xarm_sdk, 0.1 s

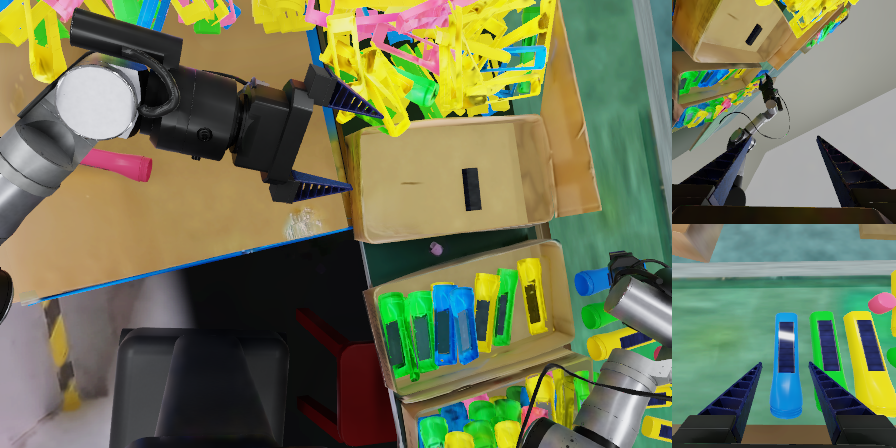R 263 -789 52, 17 -61 -77, -96 -28 1, 70. L 407 -147 299, -4 -99 -17, 79 -13 60, 97. Camera 297 27 853, 4 -26 -96, 7 -96 27
right.set_servo_cartesian([262.5, -788.9, 51.6, 179.6, -39.7, -73.6])
right.set_gripper_position(572)
left.set_servo_cartesian([406.8, -146.5, 298.8, 105.5, 51.5, 10.0])
left.set_gripper_position(798)

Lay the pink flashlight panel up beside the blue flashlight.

right.set_servo_cartesian([260.9, -790.9, 68.9, 179.7, -39.7, -73.7])
right.set_gripper_position(810)
left.set_servo_cartesian([406.9, -146.4, 298.7, 105.6, 51.4, 10.1])
left.set_gripper_position(804)
